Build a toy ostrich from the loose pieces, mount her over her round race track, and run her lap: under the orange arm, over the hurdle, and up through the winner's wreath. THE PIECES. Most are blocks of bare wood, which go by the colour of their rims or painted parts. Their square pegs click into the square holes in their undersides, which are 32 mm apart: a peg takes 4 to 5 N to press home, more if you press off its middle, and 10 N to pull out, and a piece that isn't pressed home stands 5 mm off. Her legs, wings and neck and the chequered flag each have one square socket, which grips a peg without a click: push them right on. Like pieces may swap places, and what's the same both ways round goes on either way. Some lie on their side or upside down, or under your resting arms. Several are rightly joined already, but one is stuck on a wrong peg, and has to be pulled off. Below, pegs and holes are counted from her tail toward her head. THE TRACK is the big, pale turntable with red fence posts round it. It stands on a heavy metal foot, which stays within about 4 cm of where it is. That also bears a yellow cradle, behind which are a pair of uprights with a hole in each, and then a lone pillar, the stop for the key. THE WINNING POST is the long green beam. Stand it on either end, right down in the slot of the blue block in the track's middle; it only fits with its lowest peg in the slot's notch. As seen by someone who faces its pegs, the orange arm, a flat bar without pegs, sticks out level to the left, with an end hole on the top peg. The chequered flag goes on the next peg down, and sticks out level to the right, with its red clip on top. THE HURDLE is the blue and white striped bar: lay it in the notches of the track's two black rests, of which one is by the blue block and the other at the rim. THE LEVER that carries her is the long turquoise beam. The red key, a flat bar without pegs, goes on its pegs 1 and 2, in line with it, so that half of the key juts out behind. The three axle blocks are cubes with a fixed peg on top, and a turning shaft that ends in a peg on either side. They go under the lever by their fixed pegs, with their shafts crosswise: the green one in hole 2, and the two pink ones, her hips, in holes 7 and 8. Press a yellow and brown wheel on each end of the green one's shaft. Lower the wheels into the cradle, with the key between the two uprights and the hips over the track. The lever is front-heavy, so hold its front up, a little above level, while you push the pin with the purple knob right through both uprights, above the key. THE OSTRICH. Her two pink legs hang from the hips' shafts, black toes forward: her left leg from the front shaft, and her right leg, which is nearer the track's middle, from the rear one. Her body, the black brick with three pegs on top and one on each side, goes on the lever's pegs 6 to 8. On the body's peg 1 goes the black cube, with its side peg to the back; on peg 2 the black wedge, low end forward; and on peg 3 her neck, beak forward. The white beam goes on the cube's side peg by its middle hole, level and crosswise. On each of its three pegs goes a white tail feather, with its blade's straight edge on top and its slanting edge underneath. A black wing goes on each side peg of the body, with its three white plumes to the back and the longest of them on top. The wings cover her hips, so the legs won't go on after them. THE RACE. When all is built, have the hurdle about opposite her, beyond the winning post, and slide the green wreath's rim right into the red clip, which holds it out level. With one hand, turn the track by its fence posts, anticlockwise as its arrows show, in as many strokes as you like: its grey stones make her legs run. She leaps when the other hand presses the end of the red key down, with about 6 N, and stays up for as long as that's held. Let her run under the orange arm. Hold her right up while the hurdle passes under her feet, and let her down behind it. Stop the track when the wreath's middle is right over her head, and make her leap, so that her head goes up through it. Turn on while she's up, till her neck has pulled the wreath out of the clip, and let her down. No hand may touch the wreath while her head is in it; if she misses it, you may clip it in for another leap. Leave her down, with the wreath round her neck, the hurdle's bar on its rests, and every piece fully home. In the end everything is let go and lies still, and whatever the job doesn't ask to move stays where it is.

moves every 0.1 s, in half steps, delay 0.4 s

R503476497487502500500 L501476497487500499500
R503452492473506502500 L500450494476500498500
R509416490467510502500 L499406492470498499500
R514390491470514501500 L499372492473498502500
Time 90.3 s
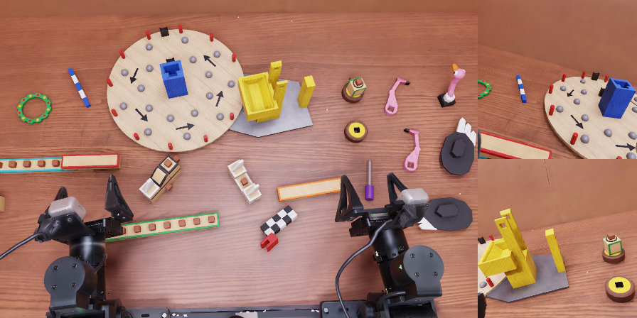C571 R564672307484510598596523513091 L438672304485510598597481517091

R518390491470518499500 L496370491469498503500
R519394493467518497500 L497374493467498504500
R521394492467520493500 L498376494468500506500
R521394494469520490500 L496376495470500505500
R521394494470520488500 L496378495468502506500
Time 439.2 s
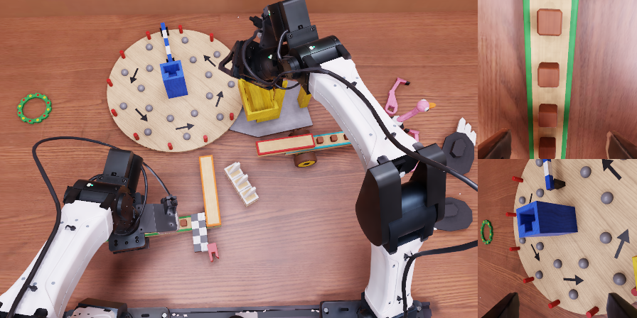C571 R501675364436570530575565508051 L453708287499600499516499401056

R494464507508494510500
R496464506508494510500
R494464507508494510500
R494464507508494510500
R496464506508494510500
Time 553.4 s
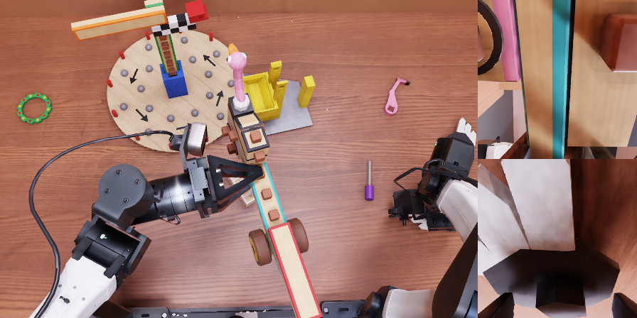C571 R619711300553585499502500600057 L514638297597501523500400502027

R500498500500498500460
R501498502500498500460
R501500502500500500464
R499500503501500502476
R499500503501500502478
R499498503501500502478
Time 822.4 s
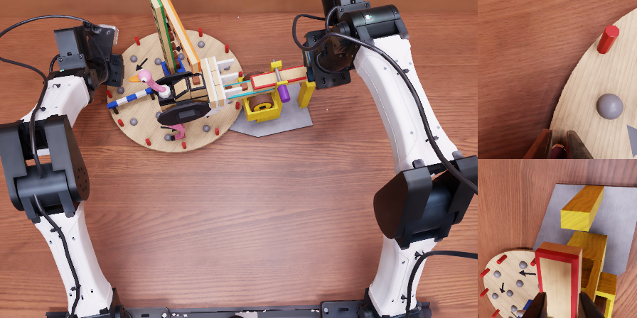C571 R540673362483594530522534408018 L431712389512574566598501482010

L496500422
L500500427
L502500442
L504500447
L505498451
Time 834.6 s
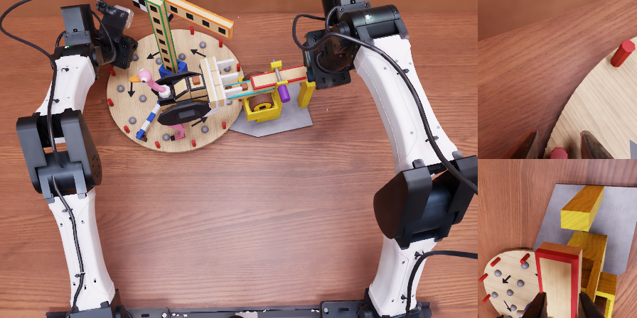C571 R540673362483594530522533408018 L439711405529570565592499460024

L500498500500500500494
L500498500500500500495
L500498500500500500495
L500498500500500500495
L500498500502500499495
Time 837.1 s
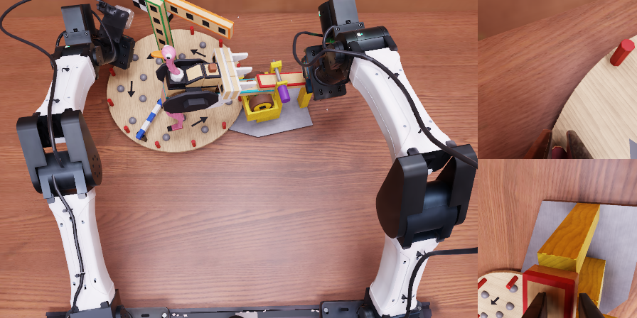C571 R542686363482594530520533408018 L439712404529571565592499460010

R496526491493496498500
R496526489493496498500
R496526489493496498500
R498526490493496498500
R498526490493496498500
R498526490493496498500
R496526489493496498500
R496526489493496498500
R496526491493496498500
R498526490493496498500
R498526490493496498500 L492500490
R498526490493496498500 L486500480498500501500
R496526489493496498500 L473502461494498500500
R496526489493496498500 L464504445490496502500
R498526490493496498500 L458504433490496502500
R498526490493496498500 L461504429490496502500
R496526491493496498500 L465504425493496503500
R496526489493496498500 L469502424494496502500
R496526489493496498500 L473502423496496500500
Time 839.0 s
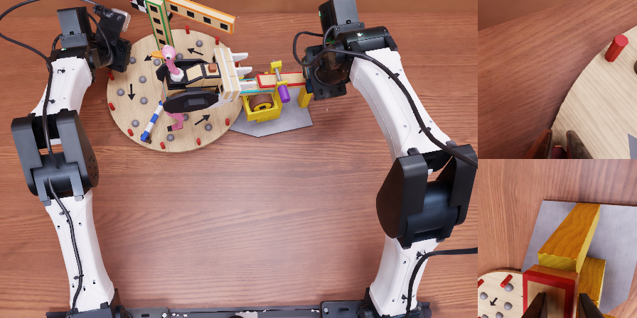C571 R542686363482594530521533408018 L435712399527573563593499463010

R498526490493496498500 L479504420496496500500
R498526490493496498500 L484504418
R498526490493496498500 L487504415496496500500
R496526489493496498500 L492504416
R496526489493496498500 L496504416495496498500
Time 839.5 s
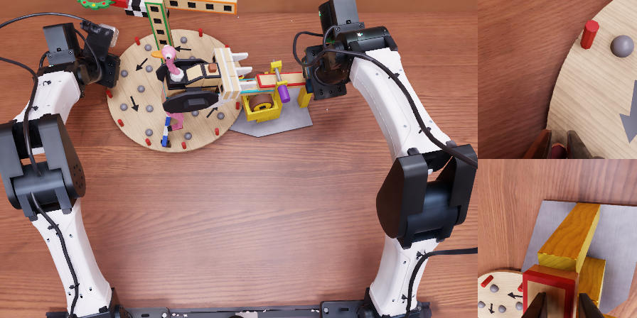C571 R542686363482594530521533408018 L431712389523574564594500466010

R498526490493498498500 L502504416495496498500
R498526490493498498500 L507504416495496498500
R498526490493498498500 L511504417497496497500
R498526490493498498500 L516504419497494497500
R498526490493498498500 L525504418497494497500
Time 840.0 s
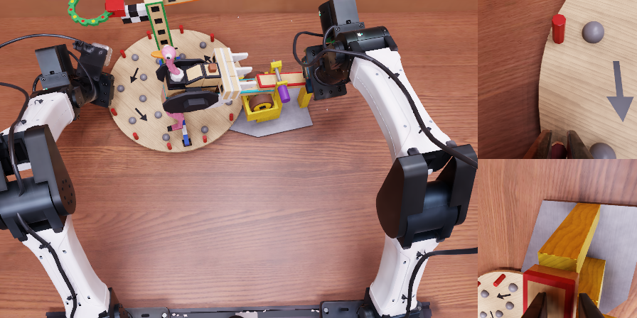C571 R542686363482594530521533408018 L429712377520574564595500470010

R498526490493498498500 L528504421495494498500
R498526490493498498500 L531504422499494496500
R498526490493498498500 L536502425501494497500
R498526490493498498500 L540502425505496496500
R498526490493498498500 L540502431504496494500
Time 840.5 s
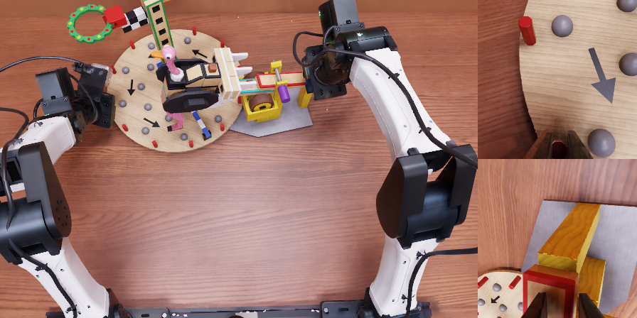C571 R542686363482594530521533408018 L431712364517575564597500474010

R498526490493498498500 L536502444502498495500
R498526490493498498500 L533502451502500495500
R498526490493498498500 L532502456503500497500
R498526490493498498500 L533502458
R498526490493498498500 L532502460502502495500
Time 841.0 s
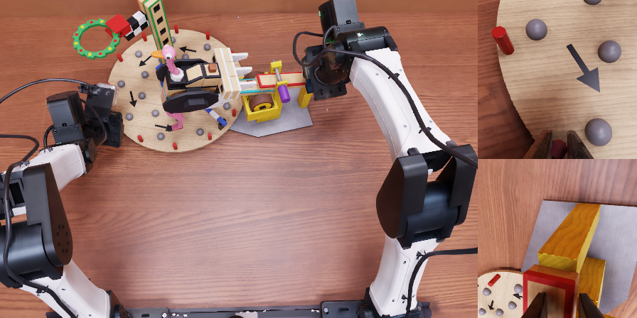C571 R542686363482594530521533408018 L436712355514572568598501479010

R498526490493498498500 L531502463503504497500
R498526490493498498500 L529502463502504495500
R498526490493498498500 L531500469503504497500
R498526490493498498500 L533498475505504496500
R498526490493498498500 L529498476503504497500
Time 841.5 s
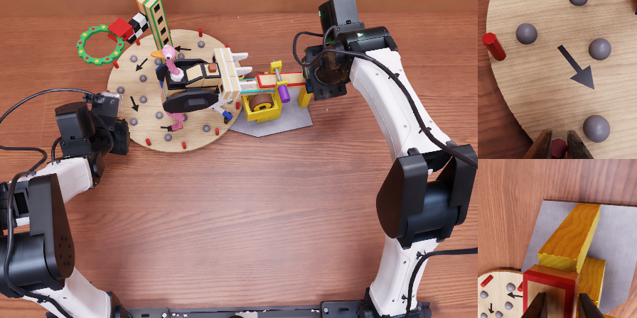C571 R542686363482594530521533408018 L438712351512570571598501482010

R498526490493498498500 L528498479501506497500
R498526490493498498500 L526498479501508497500
R498526490493498498500 L526498479501508497500
R498526490493498498500 L526498479501508497500
R498526490493498498500 L526498479501508497500
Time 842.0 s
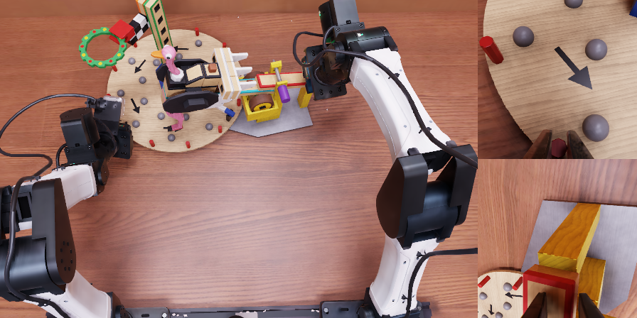C571 R542686363482594530521533408018 L439712350511568572599501484010

R498526490493498498500 L526498479501508497500
R498526490493498498500 L526498479501508497500
R498526490493498498500 L522498483501508497500
R498526490493498498500 L515498490501508497500
R498526490493498498500 L511498496501506497500
R498526490493498498500 L509498496501506497500
R498526490493498498500 L509498496501506497500
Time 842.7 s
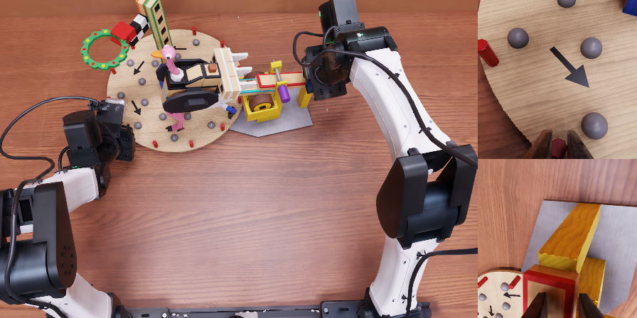C571 R542686363482594530521533408018 L441712348512568572599501484010

R498526490493498498500 L509498496501506497500
R498526490493498498500 L509498496501506497500
R498526490493498498500 L509498496501506497500
R498526490493498498500 L509498496
R498526490493498498500 L508498499
R498526490493498498500 L506498500
R498526490493498498500 L504498500
R498526490493498498500 L504498500
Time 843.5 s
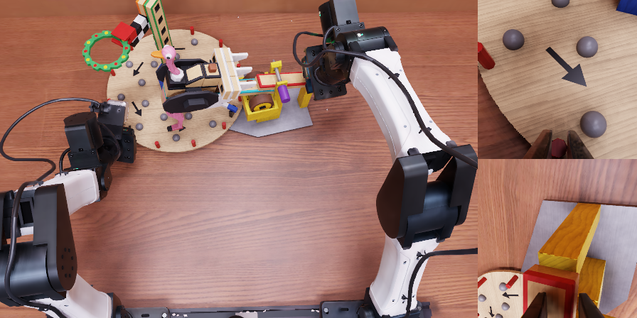C571 R542686363482594530521533408018 L442712347512568572598501482010

R498526490493498498500 L504498500
R498526490493498498500 L504498500
R498526490493498498500 L504498500
R498526490493498498500 L504498500
R498526490493498498500 L504498500
R498526490493498498500 L503498501
R498526490493498498500
R499510492496498500500 L503498503
R500496496500500500500 L503498503
R499488496
R496482495 L503498503
R494476496 L503498503
R493468498
R489462498 L503498503
R487460499
R487462499
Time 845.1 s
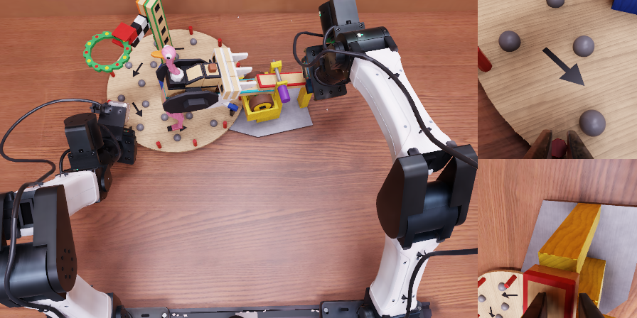C571 R542686363482594530521533408017 L442712347513568572598501481010

R489468500
R492462501
R494454500
R497450503
R495440515510502498500
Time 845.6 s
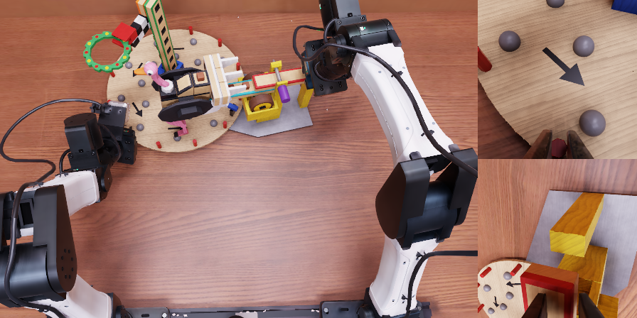C571 R540681363481593530522534409017 L442712347513568572598501481010

R496444517513502500500
R494458513511502500500
R497470510508502499500
R497472508508502499500
R497472508508502499500
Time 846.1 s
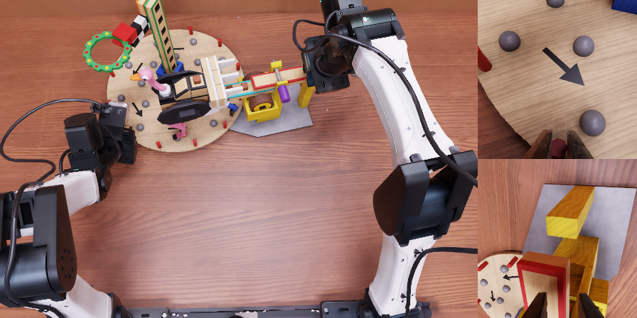C571 R540675362481594527523531408017 L442712347513568572598500481010

R497472508508502499500
R497472508508502499500
R497472508508502499500
R497472510508502499500
R500478506506502500500
R503486503
R503490501
R503490501
R503490501
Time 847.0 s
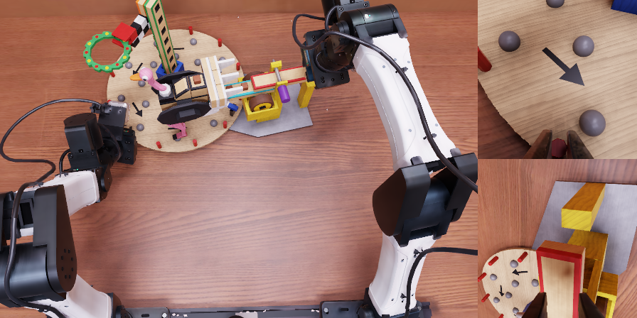C571 R539673363481594530522533408017 L442712347513568572598500481010

R503490501
R503490501
R503490501
R502490499
R502492499
R502492499
R500492500
R500494500
R500494500
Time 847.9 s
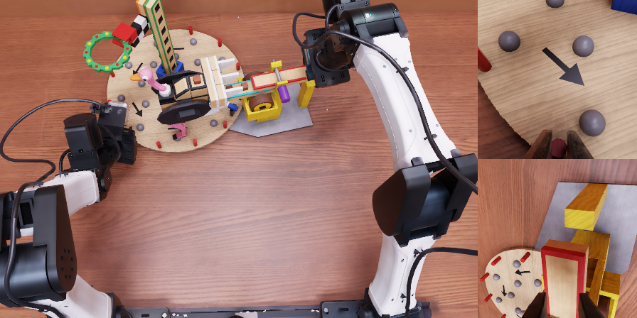C571 R539673363482594530522534408017 L442712347514568572598500481010

R500494500
R500494500
R500496500
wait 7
L504498499
L509498495502498499500
L519498488504498499500
L529500481506496498500
L528500479506496498500
L532500477
L533500479504498499500
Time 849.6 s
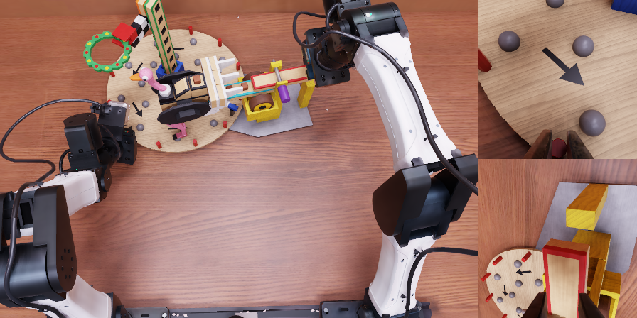C571 R539672363482594530522534409017 L443712347513567573598500482010

L533500479
L533500479504500499500
L530500482
L528500483504500500500
L526500484506500500500
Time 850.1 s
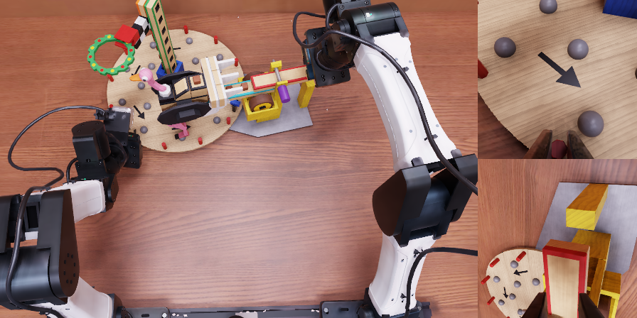C571 R539672363482593530522534409017 L446712345512564576599500485010

L521500488
L514500491
L506500493
L506500493
L506500493
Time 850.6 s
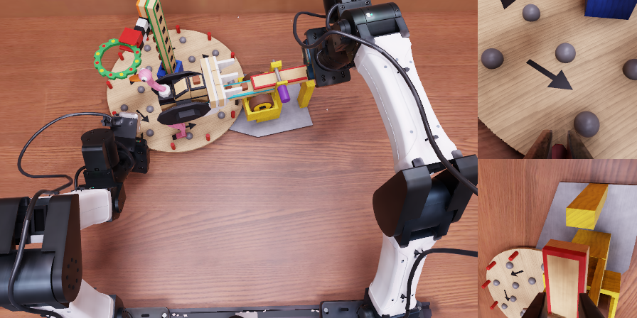C571 R539672363482593530522534409017 L450711343514562577599499483010

L504500494
L504500494
L504500494
L504500494
L504500494
L504500494
L504500494
L504500494
L504500494
L504500494501496504521
L504500494501496504521
L488508490498492507511
L460514491496482512500
L454516492497478514500
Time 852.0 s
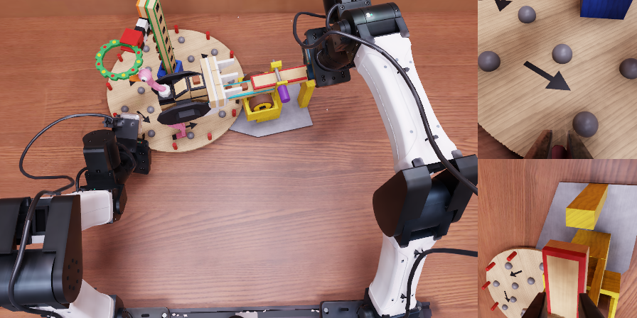C571 R539672363482593530522534409017 L453710343518560578598497480019

L450516491495476515500
L449520489493476515500
L447522490494476517500
L445522491494476517500
L445522489494476517500
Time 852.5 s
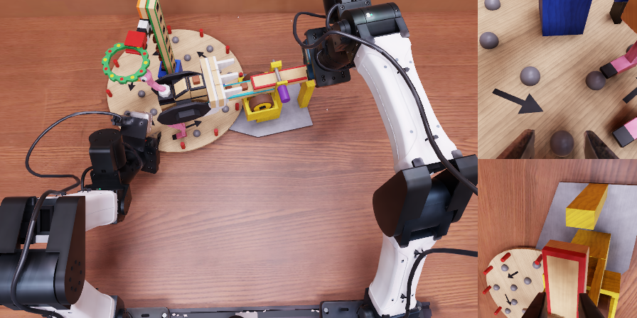C571 R539672363482593530522534409017 L458708344526557578596493473030

L445522489494474517500
L443522490492474518500
L443522490492474518500
L443522490494474517500
L443522490494474517500
